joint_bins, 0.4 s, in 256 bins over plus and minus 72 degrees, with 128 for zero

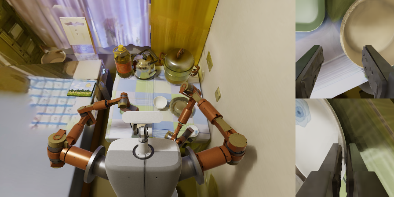R joints 14 93 -41 -112 61 97 -78, 265 -326 22, 45 -44 -78, -55 55 -63, 2. L joints 3 77 -32 -100 -62 106 -59, 392 129 113, -3 -7 -100, -50 -87 8, 30. Camera -181 -37 1265, 54 3 -84, 1 -100 -2

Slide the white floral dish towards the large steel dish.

129 128 128 127 129 128 128 0 129 128 129 129 129 127 130 95
